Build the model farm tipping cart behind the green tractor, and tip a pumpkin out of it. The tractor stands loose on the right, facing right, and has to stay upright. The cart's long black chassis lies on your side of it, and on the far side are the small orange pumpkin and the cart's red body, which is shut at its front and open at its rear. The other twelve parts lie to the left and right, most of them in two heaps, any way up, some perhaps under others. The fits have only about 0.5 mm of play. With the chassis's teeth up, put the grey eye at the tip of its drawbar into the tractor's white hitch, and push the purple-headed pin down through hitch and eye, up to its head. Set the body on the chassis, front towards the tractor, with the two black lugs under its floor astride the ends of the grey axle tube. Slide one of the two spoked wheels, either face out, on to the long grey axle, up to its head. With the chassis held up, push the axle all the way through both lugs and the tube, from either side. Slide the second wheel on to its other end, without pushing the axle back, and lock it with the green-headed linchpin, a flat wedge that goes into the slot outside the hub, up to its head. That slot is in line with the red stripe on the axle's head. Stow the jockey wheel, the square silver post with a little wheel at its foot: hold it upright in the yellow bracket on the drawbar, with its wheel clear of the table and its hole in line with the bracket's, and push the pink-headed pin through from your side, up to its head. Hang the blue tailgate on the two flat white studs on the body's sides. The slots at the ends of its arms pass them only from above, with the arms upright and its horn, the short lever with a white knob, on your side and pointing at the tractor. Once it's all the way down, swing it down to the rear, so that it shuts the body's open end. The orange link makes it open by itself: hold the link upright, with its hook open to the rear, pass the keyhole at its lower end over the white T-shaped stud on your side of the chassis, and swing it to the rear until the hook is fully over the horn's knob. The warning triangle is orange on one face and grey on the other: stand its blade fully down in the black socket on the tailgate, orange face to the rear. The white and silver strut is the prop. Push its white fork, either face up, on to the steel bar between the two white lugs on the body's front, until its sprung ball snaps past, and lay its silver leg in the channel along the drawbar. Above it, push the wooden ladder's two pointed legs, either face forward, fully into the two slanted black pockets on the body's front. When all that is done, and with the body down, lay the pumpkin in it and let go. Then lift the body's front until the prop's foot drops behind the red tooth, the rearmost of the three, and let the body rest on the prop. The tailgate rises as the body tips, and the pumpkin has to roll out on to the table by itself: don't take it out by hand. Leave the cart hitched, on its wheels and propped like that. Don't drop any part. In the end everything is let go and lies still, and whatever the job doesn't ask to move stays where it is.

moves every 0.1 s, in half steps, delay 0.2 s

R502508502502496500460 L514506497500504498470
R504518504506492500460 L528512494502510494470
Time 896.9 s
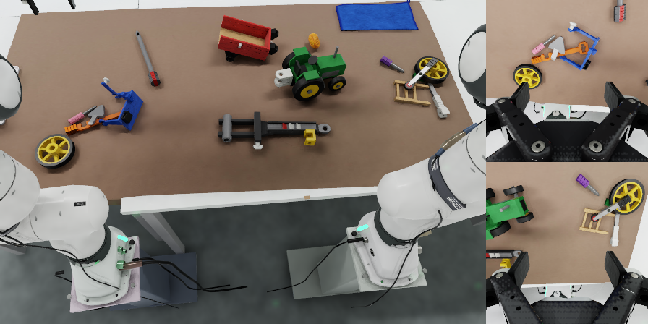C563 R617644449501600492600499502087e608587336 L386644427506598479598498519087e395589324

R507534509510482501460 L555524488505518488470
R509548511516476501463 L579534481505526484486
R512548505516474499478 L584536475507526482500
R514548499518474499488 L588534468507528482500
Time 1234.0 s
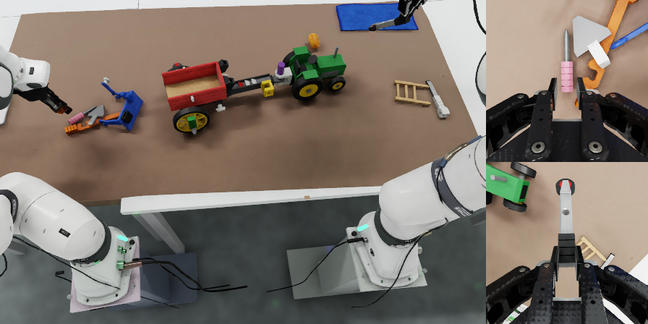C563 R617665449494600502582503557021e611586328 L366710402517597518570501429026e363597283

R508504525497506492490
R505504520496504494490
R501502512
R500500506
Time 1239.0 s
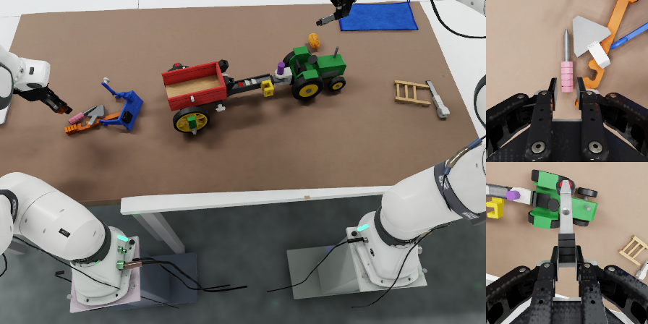C563 R566651437501600502591499541021e606585323 L366710402517597518570501429026e363597283

R420500469494508502490
R410500468494508504490
R425500475494506504490
R421500477494506504490
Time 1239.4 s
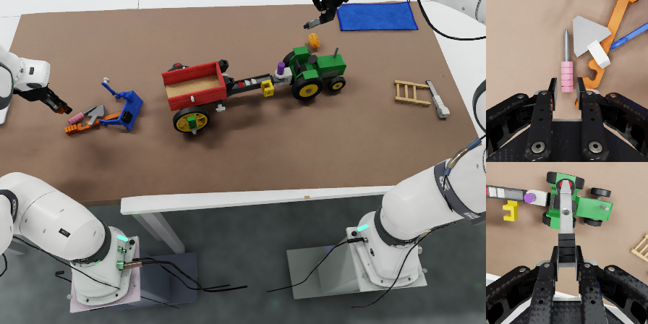C563 R554651432501600502592498538021e605585322 L366710402517597518570501429026e363597283

R415500478494508504490
R401500478494510504490
R417500487494508504490
R411500488492508505490
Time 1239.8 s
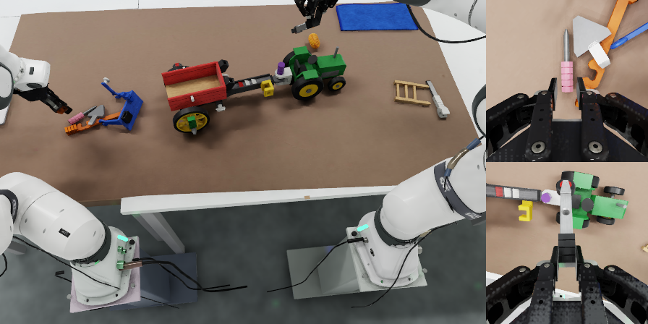C563 R546651428502600503593497536021e604585322 L366710402517597518570501429026e363597283

R406502492492508505490
R394502489492508505490
R385508483484508503490
R381516478478508501490
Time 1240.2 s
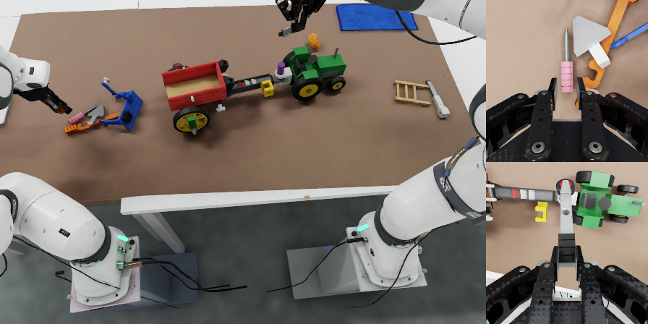C563 R534650424502600504594497533021e601585324 L366710402517597518570501429026e363597283

R409514486478508501490
R426524491466506496490
R441532490456506493490
R447540489447506491490
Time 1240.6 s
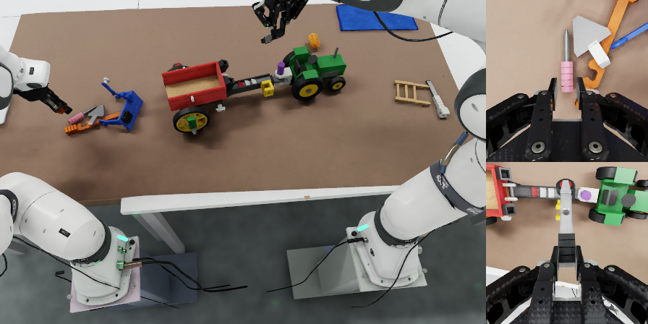C563 R523652420503600499595497532021e597586328 L366710402517597518570501429026e363597283

R445546488443506490490
R441550490441506490490
R441550488441506490490
R441548488441506488490
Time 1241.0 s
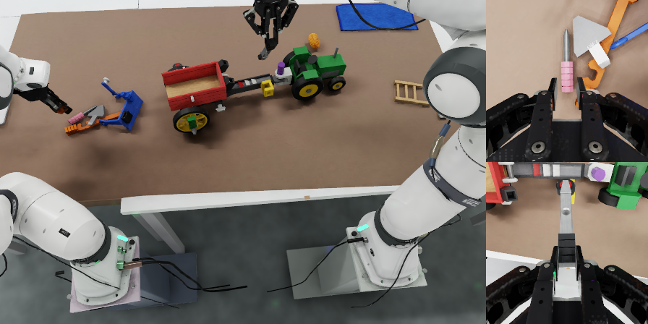C563 R519659415510596476595497530021e589592342 L366710402517597518570501429026e363597283

R443546488441506488490
R446552493447506491490
R450558499452504493490
R459572509466504498490
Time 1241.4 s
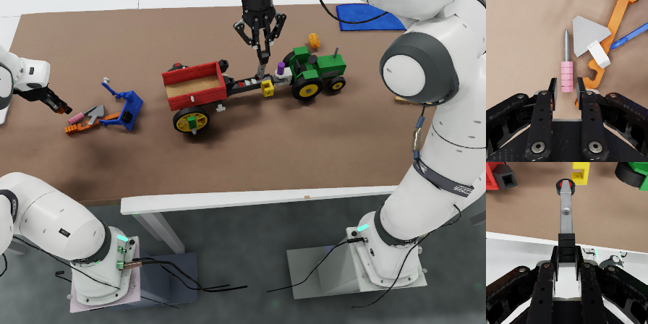C563 R514666412517586453596496529021e579601356 L366710402517597518570501429026e363597283

R467582516474504500490
R473558512482504503490
R477558513486504505490
R477558517490504507490
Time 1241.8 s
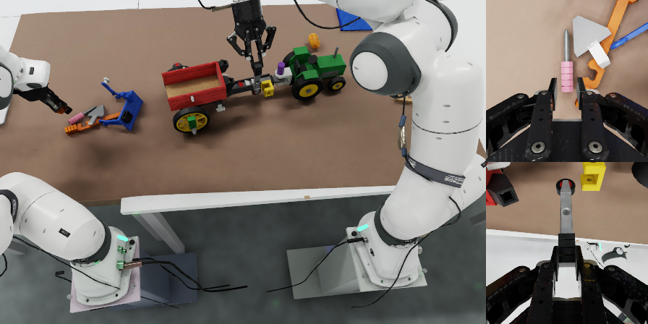C563 R512678413521580443596495529021e573610365 L366710402517597518570501429026e363597283

R479552517491504507490
R485556515491502507490
R491554513491502507490
R495550514491502507490
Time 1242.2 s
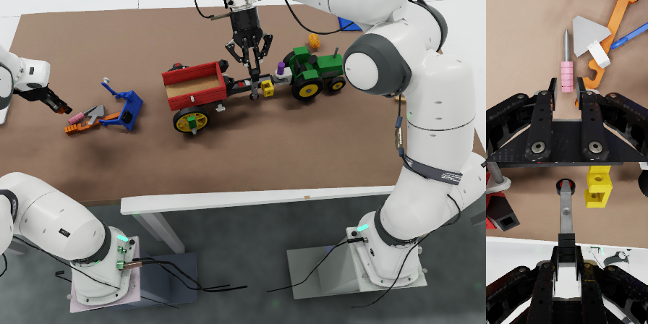C563 R510685415520579443596496528021e572613368 L366710402517597518570501429026e363597283

R507542512492500505490
R515532513492500505490
R517524513492500505490
R519518513491500507490
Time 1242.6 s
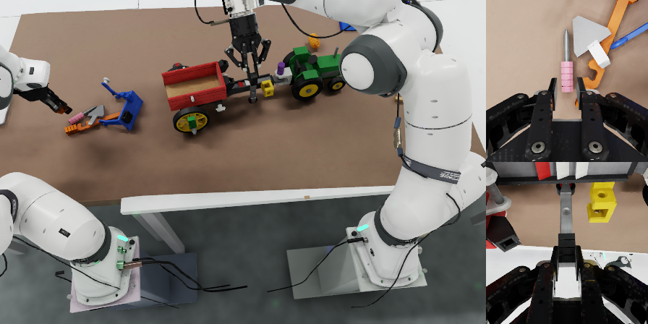C563 R510690416520579442596496527021e571615369 L366710402517597518570501429026e363597283

R521514511491500507490
R519512509491500507490
R518510507492500505490
R518508505494500506490
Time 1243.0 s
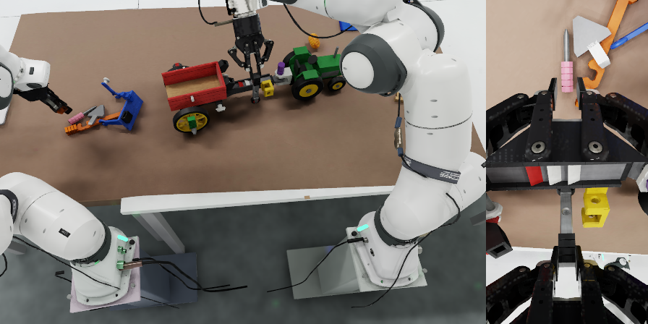C563 R512691418519579442596496527021e572615369 L366710402517597518570501429026e363597283

R514506505494498506490
R512506503494498506490
R510506503494498506490
R510506501494498506490
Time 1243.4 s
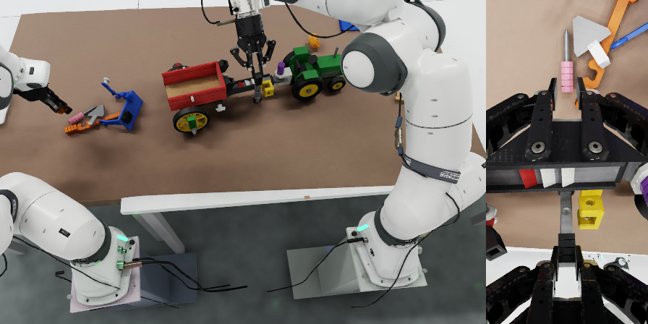C563 R513692418519579441596496527021e572615370 L366710402517597518570501429026e363597283

R510506503494498506490
R510506503494498506490
R508504501494500506490
R504504500496500504490
R496502496
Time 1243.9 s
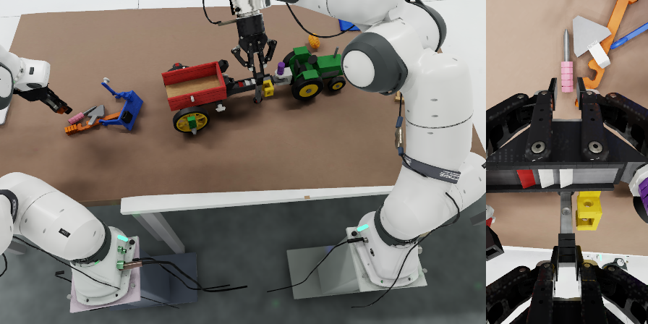C563 R514692419519578441596498528021e573615370 L366710402517597518570501429026e363597283

R490500493
R488498493
R492498495
R494500500
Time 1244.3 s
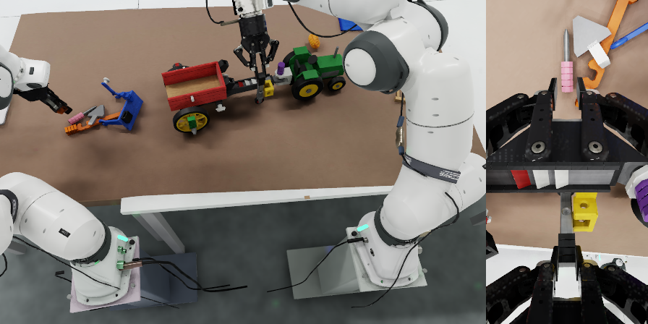C563 R515692419518578440596499528021e574615370 L366710402517597518570501429026e363597283

hold
hold
Re523506520
Re546514537
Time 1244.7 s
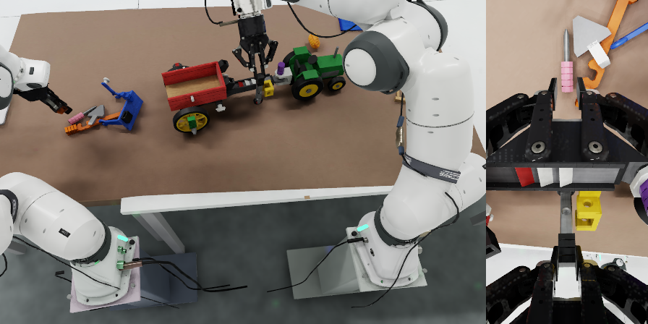C563 R515692418518578440596500528021e575615371 L366710402517597518570501429026e363597283

R502502504e565524554
R505504508e572534563
R505508510e570546565
R500512506e564556564
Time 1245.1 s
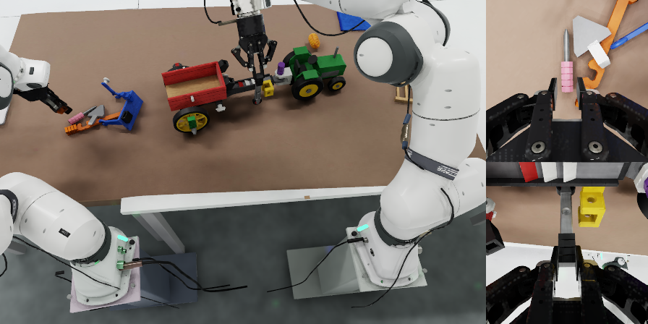C563 R514691418518578440596500528021e581617376 L366710402517597518570501429026e363597283

R496508500e556566562
R494500498e547564555
R496490498
R500486506
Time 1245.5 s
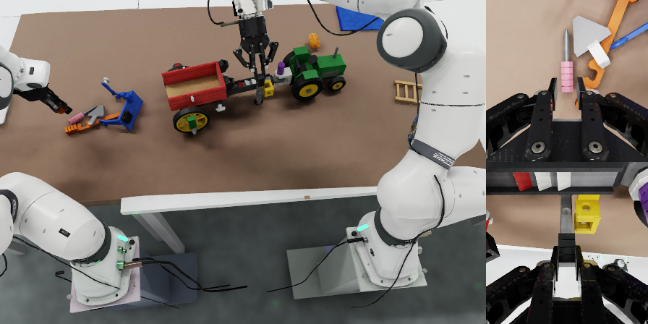C563 R515694418518578439596499527021e589623383 L366710402517597518570501429026e363597283

R503484510
R505484508
R504488504
R504494500
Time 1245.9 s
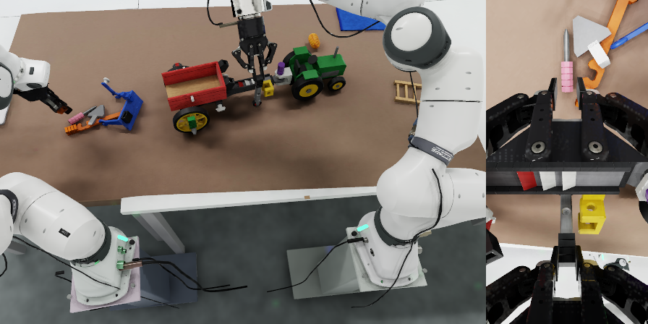C563 R514694418517577438596500527021e592628387 L366710402517597518570501429026e363597283

R504500498
R504504498
R504504498
R504504498
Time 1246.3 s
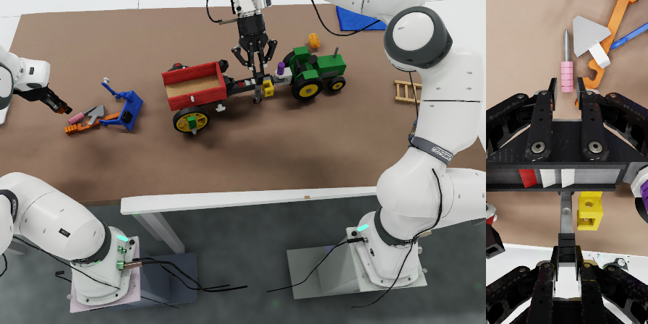C563 R514692419517578440596500527021e592628387 L366710402517597518570501429026e363597283

R502504496
R502504496
R500504496
R500502498
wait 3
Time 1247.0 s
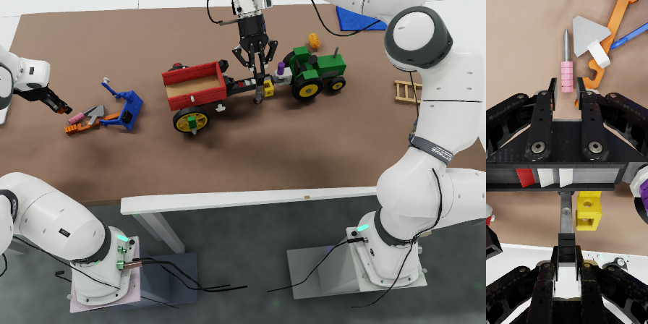C563 R515692418518577439596499527021e592628387 L366710402517597518570501429026e363597283

hold
R500500502498502500490
R502500504
R504500504
R506500504
R508500505
R510500505
R512500503
R512500503
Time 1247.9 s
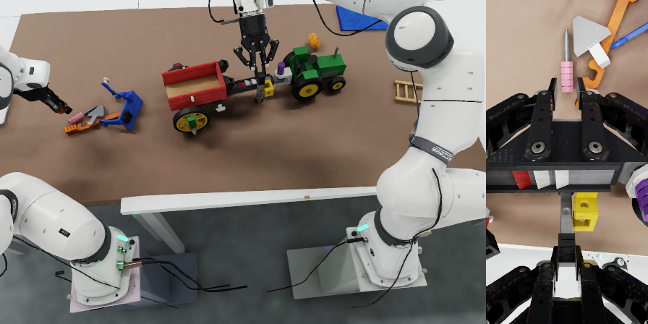C563 R515692419517577439596499527021e593628387 L366710402517597518570501429026e363597283

R514500501
R512500501
R510500501
R508498501
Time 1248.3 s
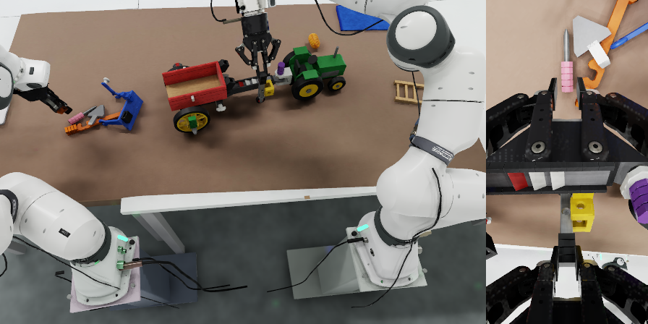C563 R517692420517577439597499526021e593628388 L366710402517597518570501429026e363597283

R508498501
R508498501
R508498501
R506498500
R502498500
R498496498
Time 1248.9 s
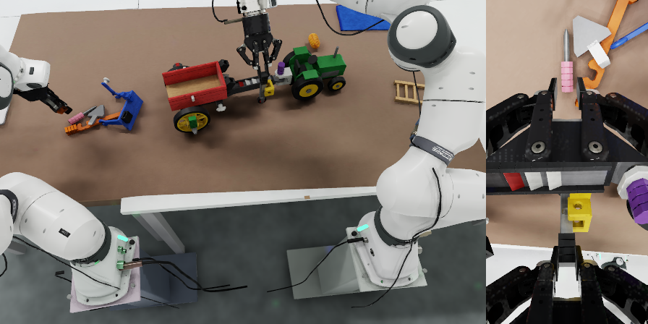C563 R518693420517577438597499526021e594628388 L366710402517597518570501429026e363597283

R496496498
R496498498
R496498498
R496498498
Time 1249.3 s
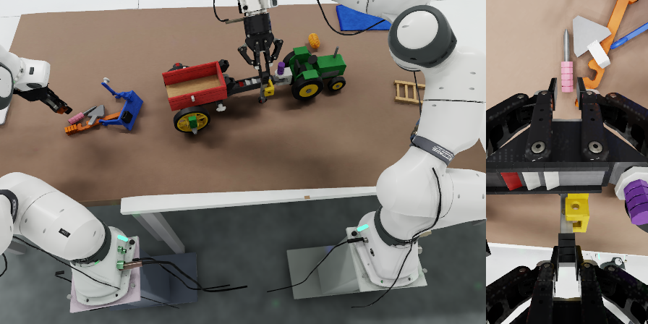C563 R518693420517577438596500527021e594628388 L366710402517597518570501429026e363597283

R496498498
R498498498
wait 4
R502498500
R506498500
R510498503
R514500503
R518500505
R520500505
R524500508
R522502505
R520502505
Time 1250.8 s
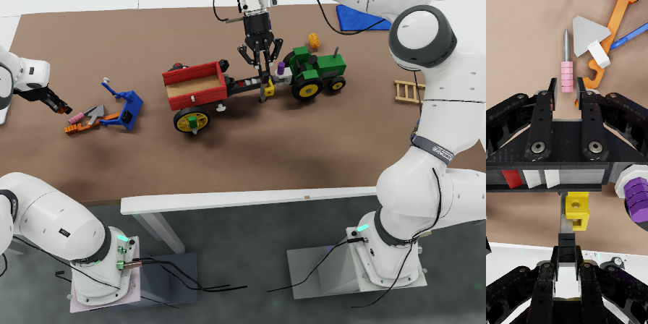C563 R519692420517577439596499527021e594628387 L366710402517597518570501429026e363597283

R518502505
R514502503
R512502503
R512502503
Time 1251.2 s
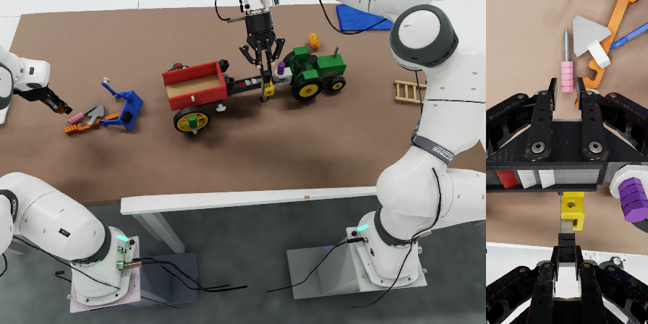C563 R520692421517577438596499527021e595627387 L366710402517597518570501429026e363597283

R512502503
R512502503
R508500503
hold
hold
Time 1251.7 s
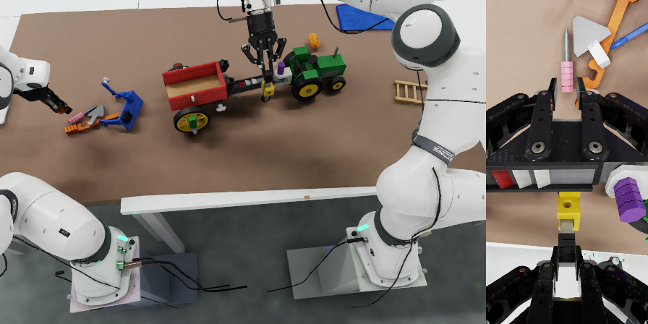C563 R521692421518577438596500527021e596627387 L366710402517597518570501429026e363597283

hold
L500508500
L500516502
L500532502
L500546502
L502556504
L502560504
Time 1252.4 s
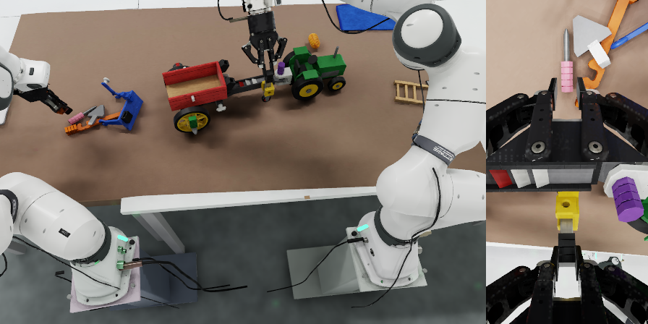C563 R521692421518577438596500527021e596627387 L366712402517597518571500430026e363597284

L500548506
L498542506
L496538506
L496536506
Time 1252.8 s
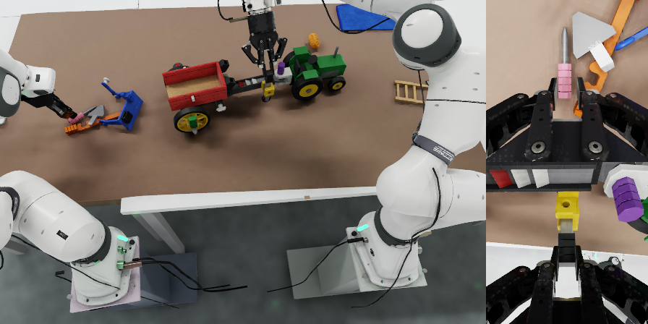C563 R521692421518577438596500527021e596627387 L367717402518597518572500430026e363596288

L496530504
L496528504
L496528504
L498528504
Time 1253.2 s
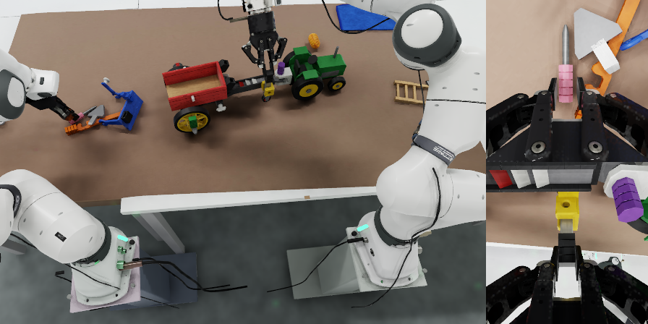C563 R521692421518577439596500527021e596627387 L367721403517597518572500430026e363595292

L498528502
L498528502
L498522502
L498518504
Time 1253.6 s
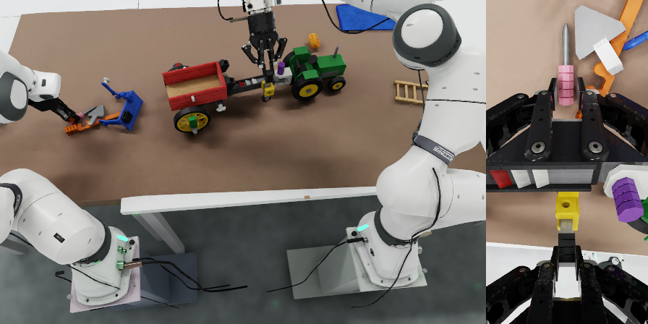C563 R521692421518577439596500527021e596627387 L367723403517597518572500430026e363595294

L498514504
L496514504
L496512502
L496512502
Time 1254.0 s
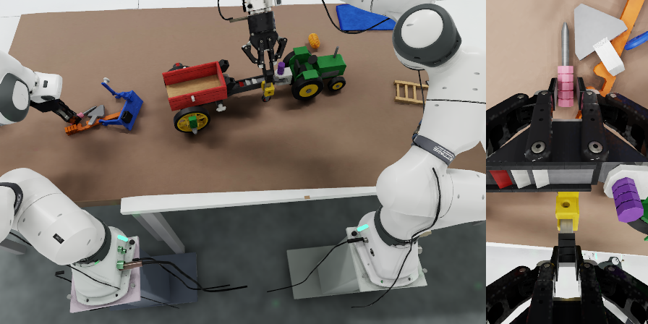C563 R521692421517577438596500527021e596627387 L367724403516597518571501430026e363595295

L496512502
L498508502
L500506500
hold
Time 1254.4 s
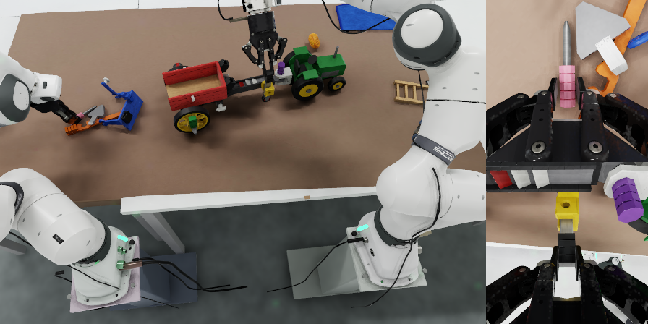C563 R521692421517577438596500527021e596627387 L367725403517597518571501429026e364594296

hold
hold
hold
hold
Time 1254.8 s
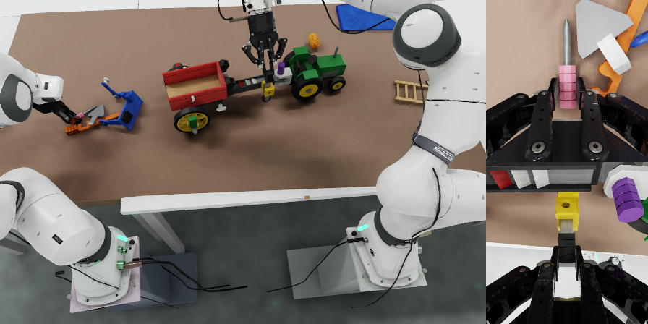C563 R521692421517577438596500527021e596627387 L367726403516597517570501429026e365594298

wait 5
L502496500500500498473
L502496500500500498473
L500496500500500498474
L500496500500500498481
L500496500500500500481
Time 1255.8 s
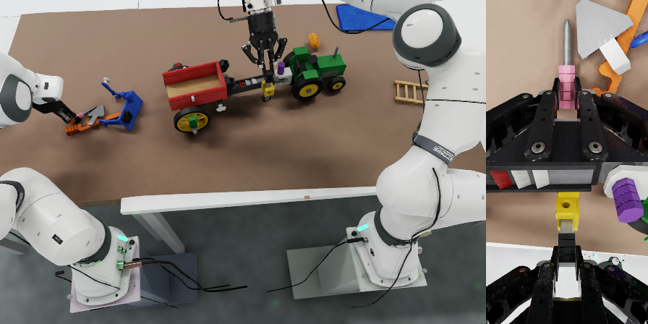C563 R521692421517577439596500527021e596627387 L367726403516597517571501429018e365594298

L500496500500500500481
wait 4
L500488500
L500478500
L500456500
L500438500
L514418499500494500490
